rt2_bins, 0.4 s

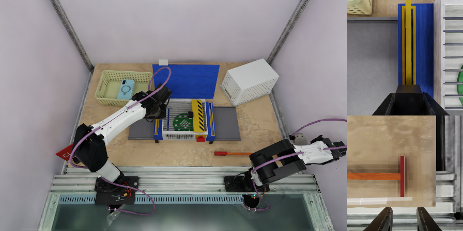R 113 -495 89, 34 -1 -94, -2 -100 0, 20. L 303 120 148, 40 0 -92, 0 -100 0, 20. Camera -166 25 949, 50 1 -87, 0 -100 -1

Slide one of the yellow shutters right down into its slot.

0 128 128 128 128 128 128 193 129 126 121 126 126 127 233
